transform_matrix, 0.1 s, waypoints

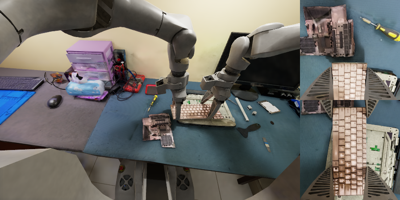R 308 -280 59, 0 11 -99, 100 3 0, 96. L 302 -114 58, 1 -11 -99, 100 3 0, 97. Base. Head 0 44. Camera -119 24 571, 70 0 -72, 0 -100 -1
right matrix: -0.031 1.000 -0.004 0.308 0.994 0.031 0.106 -0.280 0.106 0.000 -0.994 0.059; gripper: 0.096
left matrix: -0.029 1.000 0.006 0.302 0.994 0.030 -0.108 -0.114 -0.108 0.002 -0.994 0.058; gripper: 0.097
base: 0.000 0.000 0.000
head: 0.000 0.773

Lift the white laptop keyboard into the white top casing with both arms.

right matrix: -0.024 1.000 -0.008 0.307 0.995 0.025 0.097 -0.279 0.098 -0.005 -0.995 0.059; gripper: 0.056
left matrix: -0.031 1.000 -0.002 0.303 0.994 0.030 -0.107 -0.114 -0.106 -0.005 -0.994 0.058; gripper: 0.058
base: 0.005 -0.012 -0.034
head: 0.000 0.767
